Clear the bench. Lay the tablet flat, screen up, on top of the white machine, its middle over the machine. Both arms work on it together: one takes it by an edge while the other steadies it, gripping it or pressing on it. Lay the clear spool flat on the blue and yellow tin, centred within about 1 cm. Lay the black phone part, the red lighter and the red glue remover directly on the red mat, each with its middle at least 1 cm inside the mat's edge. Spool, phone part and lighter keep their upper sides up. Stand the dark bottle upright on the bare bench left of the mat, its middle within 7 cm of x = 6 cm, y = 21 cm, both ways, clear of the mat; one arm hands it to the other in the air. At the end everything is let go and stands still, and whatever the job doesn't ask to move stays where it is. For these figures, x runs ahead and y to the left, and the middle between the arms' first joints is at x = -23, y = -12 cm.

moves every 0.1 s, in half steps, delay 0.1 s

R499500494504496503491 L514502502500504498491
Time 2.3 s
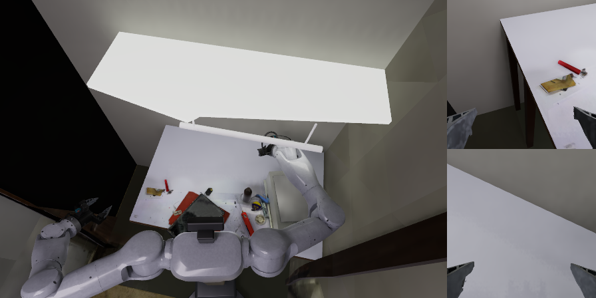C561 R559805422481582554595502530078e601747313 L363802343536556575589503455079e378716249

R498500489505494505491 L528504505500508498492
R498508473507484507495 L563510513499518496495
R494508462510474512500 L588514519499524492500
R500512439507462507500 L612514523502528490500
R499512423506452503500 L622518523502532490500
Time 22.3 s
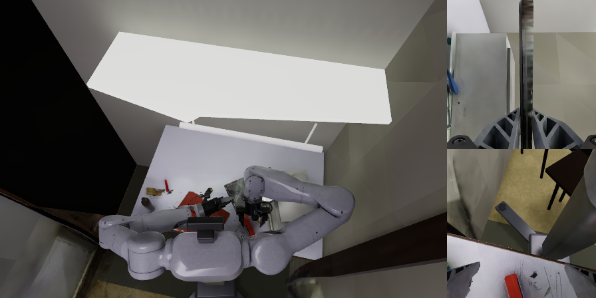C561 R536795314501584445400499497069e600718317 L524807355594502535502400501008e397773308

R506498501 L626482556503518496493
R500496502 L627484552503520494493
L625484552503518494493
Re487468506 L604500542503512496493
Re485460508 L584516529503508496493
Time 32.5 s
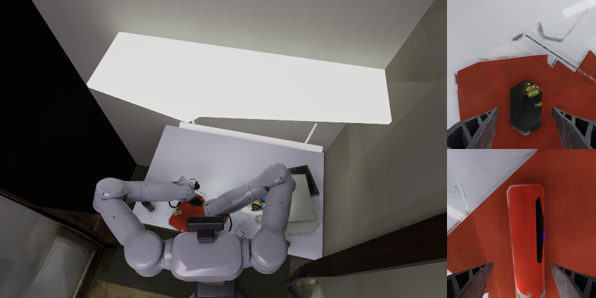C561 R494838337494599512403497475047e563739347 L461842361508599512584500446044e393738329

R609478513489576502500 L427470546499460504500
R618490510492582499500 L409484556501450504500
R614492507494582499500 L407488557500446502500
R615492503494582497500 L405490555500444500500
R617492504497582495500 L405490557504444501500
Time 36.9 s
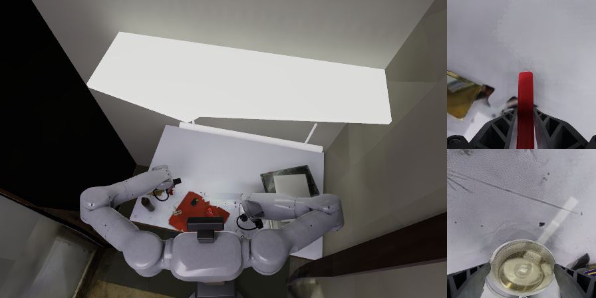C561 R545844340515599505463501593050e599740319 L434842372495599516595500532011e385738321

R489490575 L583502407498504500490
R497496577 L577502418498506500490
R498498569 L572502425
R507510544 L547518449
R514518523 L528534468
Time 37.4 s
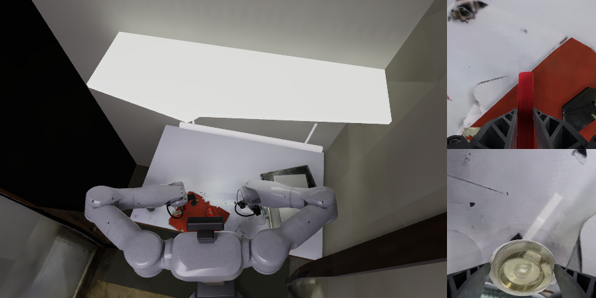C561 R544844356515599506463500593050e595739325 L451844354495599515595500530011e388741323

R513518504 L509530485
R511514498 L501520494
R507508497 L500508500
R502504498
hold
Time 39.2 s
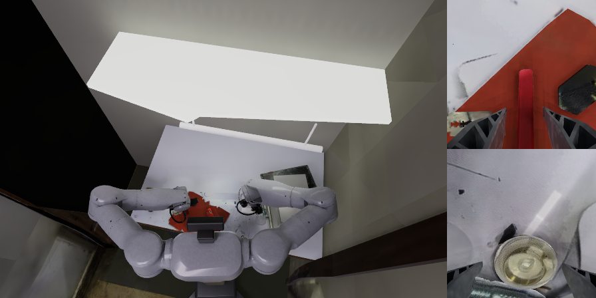C561 R546842356515599505463501593065e595737325 L452844351495599514596501529029e388741322

R490428537 L461426538
R480428555 L443434551504498499500
R480440555506498501500 L443450547506496501500
R482454548506496501500 L453460539504496503500
R489470531 L469474525
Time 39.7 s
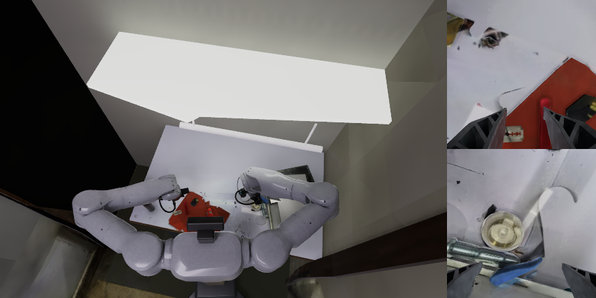C561 R544828365515599505463501593065e595731326 L441829360496599514596500529029e381734315

R490480523 L478482521
R494490511 L488492508
R497494506 L495496503
R497496504
R497496504
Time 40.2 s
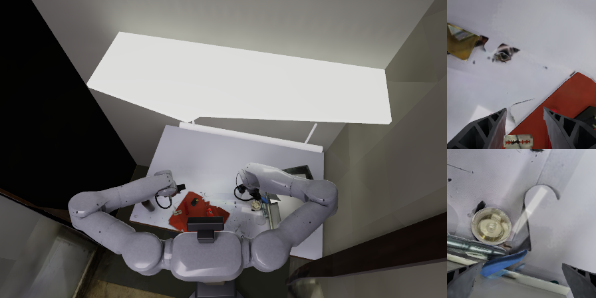C561 R543826368515599506463500593065e594730328 L438827363495599515595500530029e380732314

R498496502
R498496502
hold
hold
hold
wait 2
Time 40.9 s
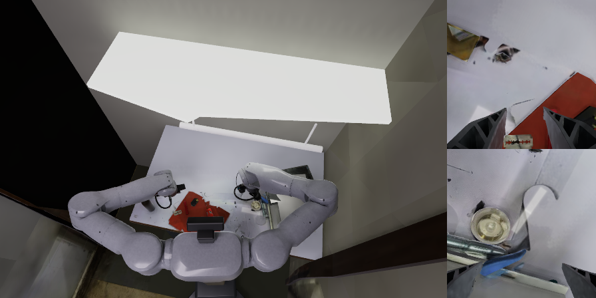C561 R542825368515599506462500593065e594730328 L438827363496599515595500530029e380732314

hold
hold
hold
hold
hold
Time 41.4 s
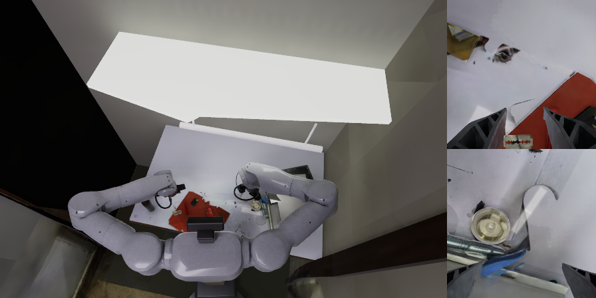C561 R542825368515599506462500593065e594730328 L438827363496599515595500530029e380732314

hold
hold
hold
hold
hold
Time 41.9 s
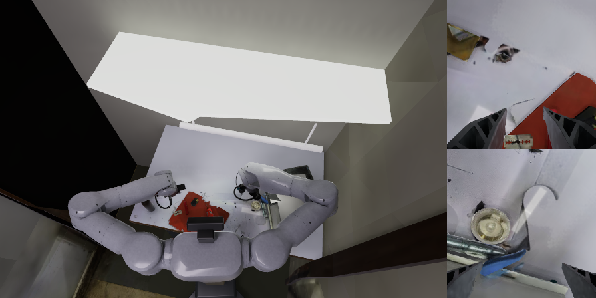C561 R542825368515599506462500593065e594730328 L438827363496599515595500530029e380732314

done
